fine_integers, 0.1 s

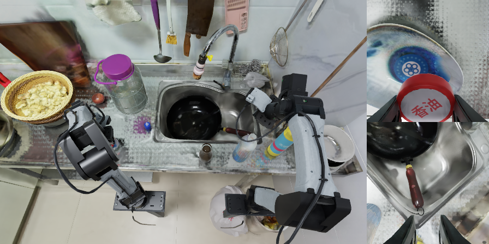R 297 -224 232, 48 20 -85, 76 -58 30, 23. L 232 400 54, -3 -7 -100, 16 -98 7, 46. Camera -99 35 845, 49 3 -87, 4 -100 -1
29741,-22420,23167,26096,14133,8301,2304,23194,39984,5402,30594,2451,-519,4649

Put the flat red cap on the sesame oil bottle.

29873,-23098,23964,25541,14371,8308,2386,23119,34595,9430,31077,2773,-192,3573
